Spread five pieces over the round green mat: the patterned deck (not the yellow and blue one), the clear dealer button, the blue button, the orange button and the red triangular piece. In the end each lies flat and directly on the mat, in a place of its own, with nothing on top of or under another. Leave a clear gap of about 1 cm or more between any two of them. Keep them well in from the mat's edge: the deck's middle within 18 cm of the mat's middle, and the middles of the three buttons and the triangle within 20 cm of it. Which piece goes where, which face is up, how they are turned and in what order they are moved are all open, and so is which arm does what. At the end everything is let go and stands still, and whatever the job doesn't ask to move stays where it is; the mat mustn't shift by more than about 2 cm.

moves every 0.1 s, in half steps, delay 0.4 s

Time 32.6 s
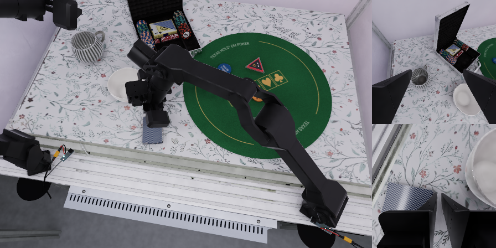C565 R469662336457590490476499597017 L427604381529565570592501461086

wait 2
R508498487500514500500
R518500473498528498500
R518502469496550499500
R514500474495564497500
R513500476495572497527
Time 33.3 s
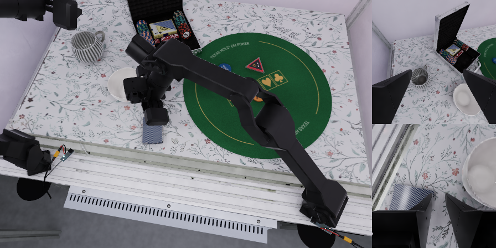C565 R470659336457590491477499597021 L427604381529565570592501461086

R511502478493572497527
R511502480494574499540
R507500481494574499524
R508500485494574499525
R508500485492576501507
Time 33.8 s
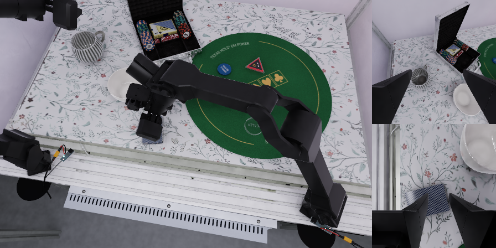C565 R473659329460591509525501597043 L427604381529565570592501461086

R508502485492576501506
R506502485492574501500
R506504485492570501500
R506502487492568501500
R505504491494554501500
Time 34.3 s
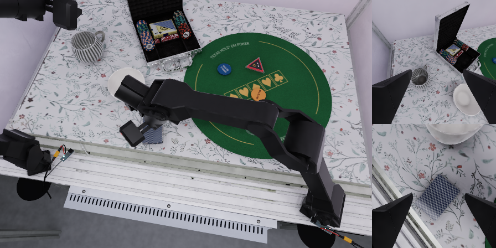C565 R474659325473592527578504562087 L427604381529565570592501461086

R503504493496540501500
R501502496498520500500
R500502498500506500500
hold
hold
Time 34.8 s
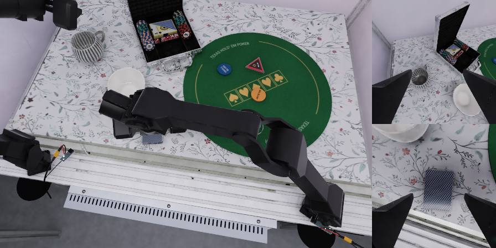C565 R476659322490594533599506511086 L427604381529565570592501461086

hold
hold
R499516506
R498532510500502500500
R498542514
